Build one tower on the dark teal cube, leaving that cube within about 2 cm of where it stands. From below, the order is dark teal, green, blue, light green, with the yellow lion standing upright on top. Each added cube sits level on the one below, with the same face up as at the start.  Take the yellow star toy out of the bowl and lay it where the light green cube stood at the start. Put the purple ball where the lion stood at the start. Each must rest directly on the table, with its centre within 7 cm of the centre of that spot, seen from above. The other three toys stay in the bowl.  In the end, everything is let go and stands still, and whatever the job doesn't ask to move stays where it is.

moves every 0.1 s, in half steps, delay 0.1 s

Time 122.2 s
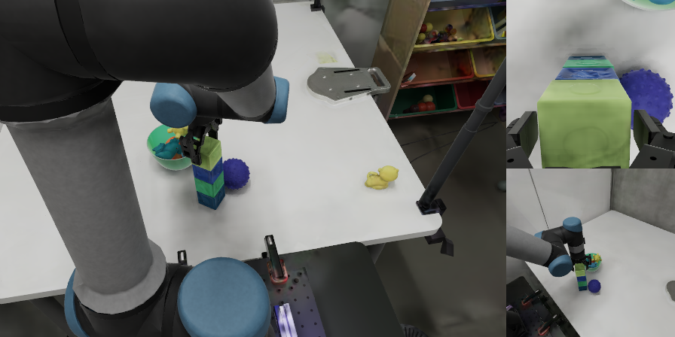C550 R478672406500600500545500589074

hold
hold
hold
hold
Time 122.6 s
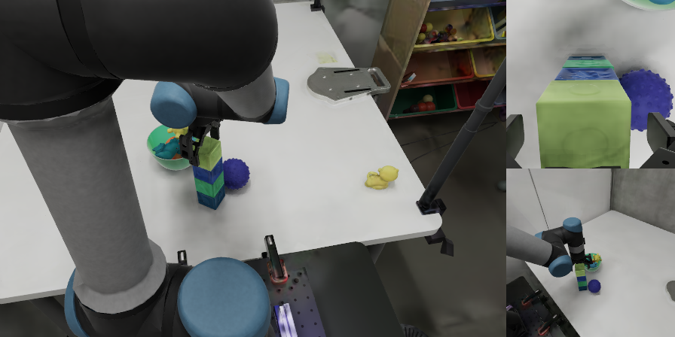C550 R478673406500600500545500589085

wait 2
R500474500
R500448500
R493416515500518500500
R487392530500534500500
R477402549500562500500
R469420565502586499500
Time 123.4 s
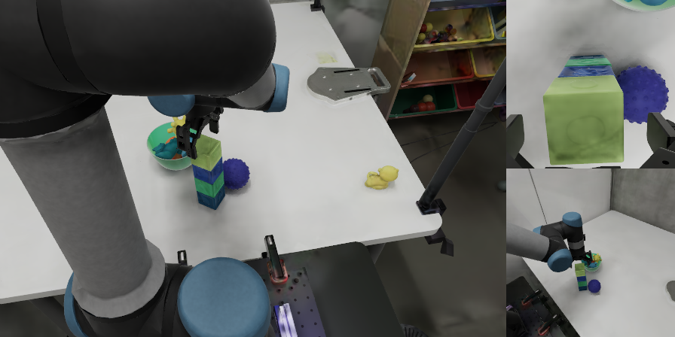C550 R477665407500600499550501586085

R463448575502602499500
R462470580502614499500
R461490581502618499500
R459502582500620500500
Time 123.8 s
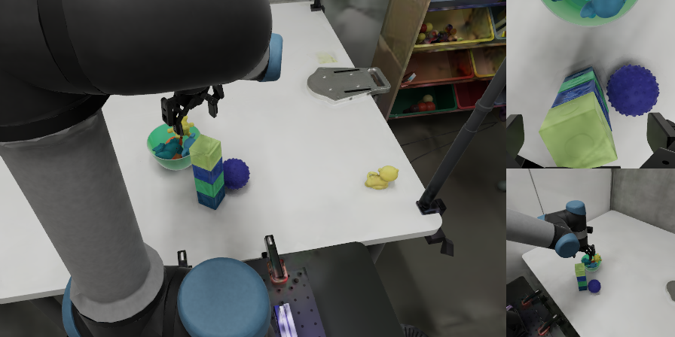C550 R473658415500600499580500560085

R457516589500622500500
R454526596500622500500
R442548620500594500500
R430566641500566500500
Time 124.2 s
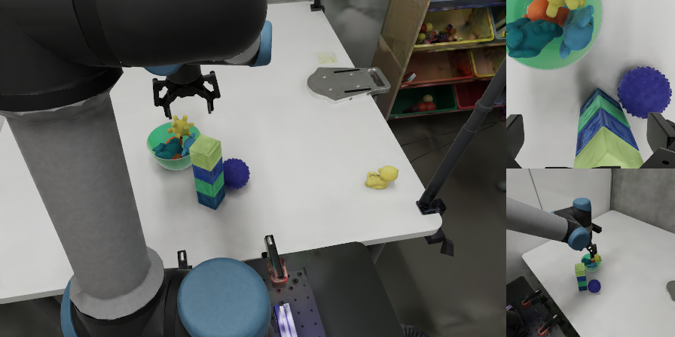C550 R468660425500600499599500514085

R427582646502538499500
R427592643503520500500
R443586614503510500500
R457576586
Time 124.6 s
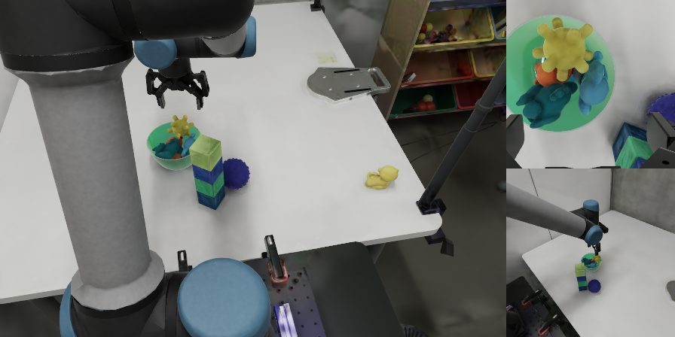C550 R460669441500600499600500493085

R473554555
R485532533
R491516519
R496506511
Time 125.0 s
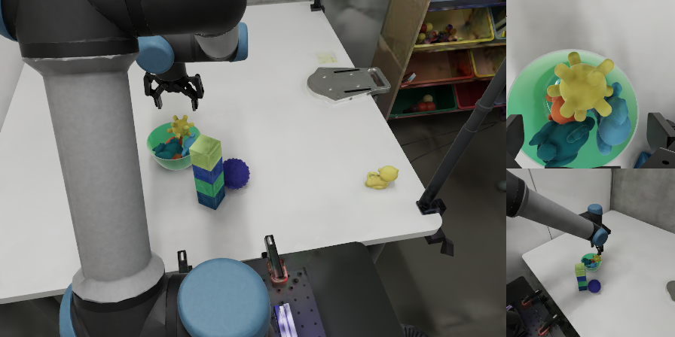C550 R456677448500600500600500491085

R498502507
R499500506
R499498506
R500498503
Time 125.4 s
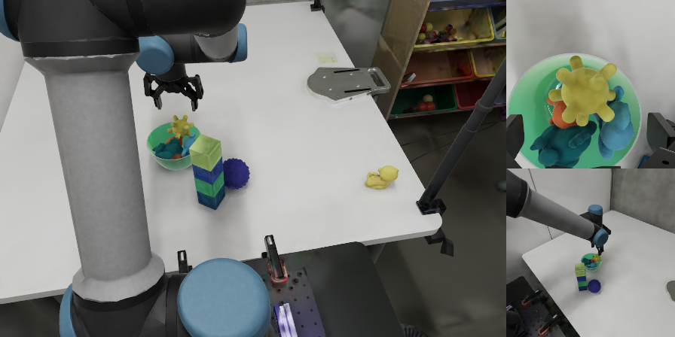C550 R455678449500600500600500491085

hold
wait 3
R498524501
R500548503
R500580503
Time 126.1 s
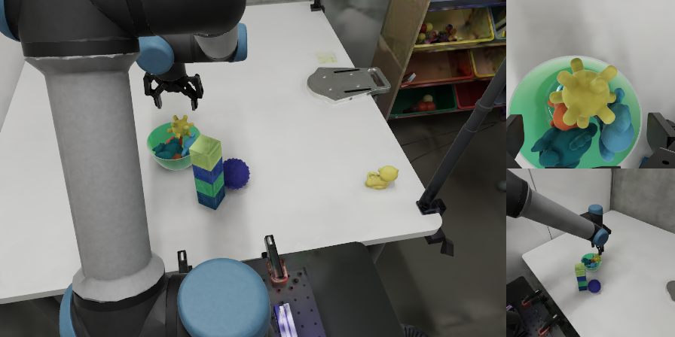C550 R455678450500600500600500491085

R498604501
R499602498
R500594497
R499572496
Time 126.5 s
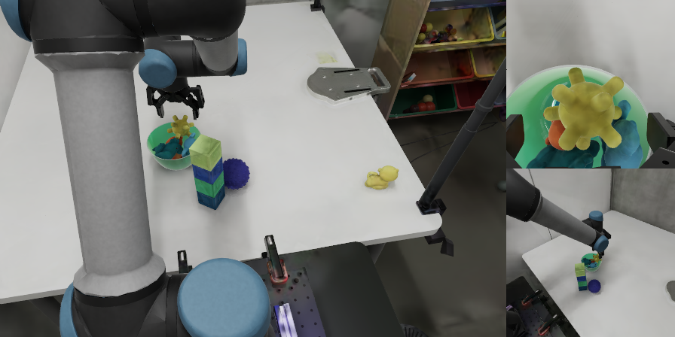C550 R455688451500600501600500491085

R501554494
R501536494497498500460
R501522494497498500460
R501512494497500500460
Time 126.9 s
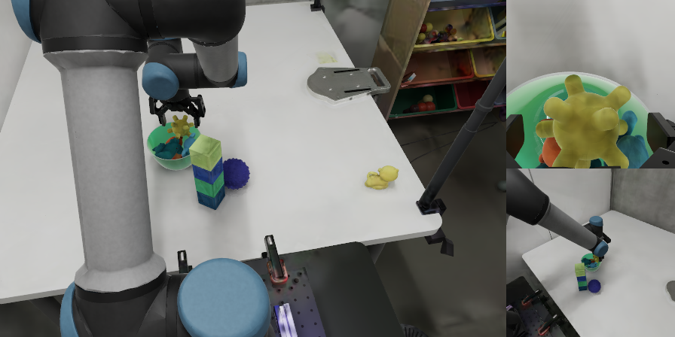C550 R455695451500600501600500492084

R499506496
R500502497500500500460
R500500497500500500460
R500500497500500500460
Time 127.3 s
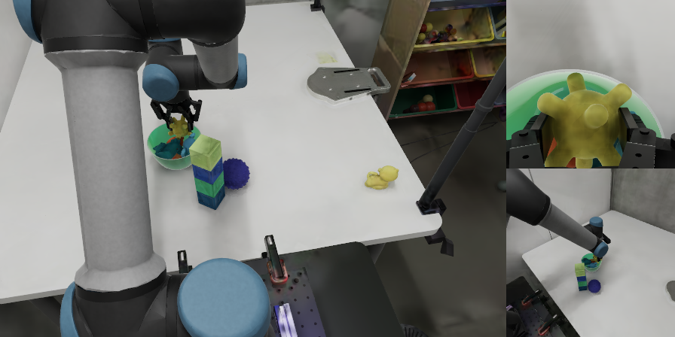C550 R455696450500600500600500492044

R500500497500500500460
R500500497500500500464
R500500497500500500463
R502498499500500500463
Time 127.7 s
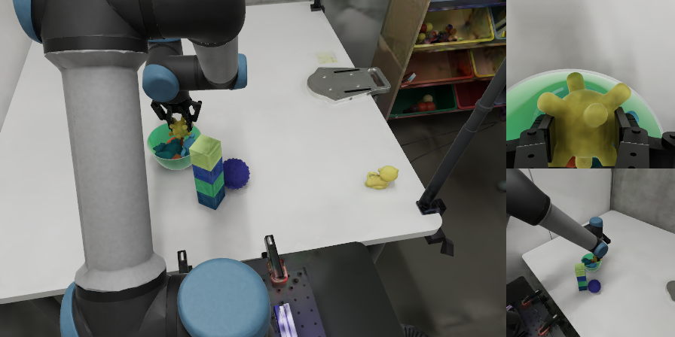C550 R455696450500600500600500492037

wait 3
R500476500
R500454500
R512424503
R523400508
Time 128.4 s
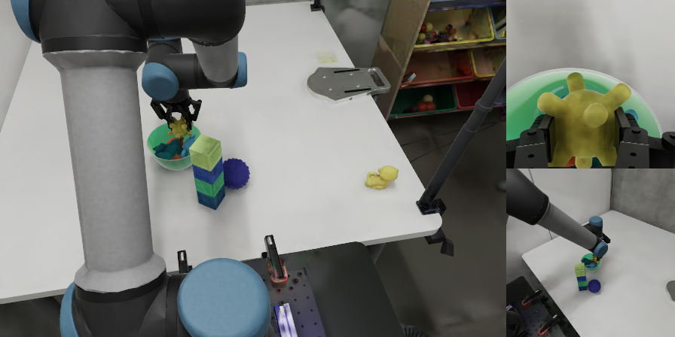C550 R455694450500600500600500492037

R573410521
R615426532
R654470540
R679506547
